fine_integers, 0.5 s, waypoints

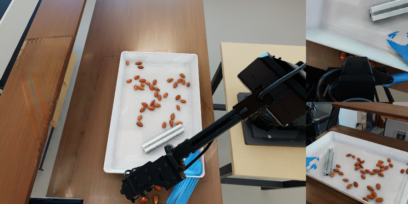R 345 215 17, 1 0 -100, -95 -31 -1, 9. Camera 320 241 541, 2 -44 -90, -100 -4 0
34470,21499,1704,-25409,18371,-71,925

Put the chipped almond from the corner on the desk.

34406,21521,1434,-25444,18373,-50,238
